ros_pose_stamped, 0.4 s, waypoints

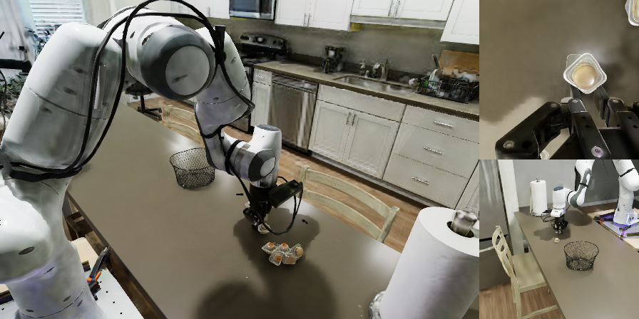R 561 -28 19, -3 -2 -100, -100 -4 3, 22. Camera -17 -489 663, 63 61 -48, 71 -70 4
pose: {position: {x: 0.5609, y: -0.0279, z: 0.0185}, orientation: {x: 0.722, y: -0.692, z: -0.006, w: 0.018}}
gripper: {position: 0.0222}

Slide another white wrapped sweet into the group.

pose: {position: {x: 0.5700, y: -0.1096, z: 0.0200}, orientation: {x: 0.779, y: -0.628, z: -0.002, w: 0.001}}
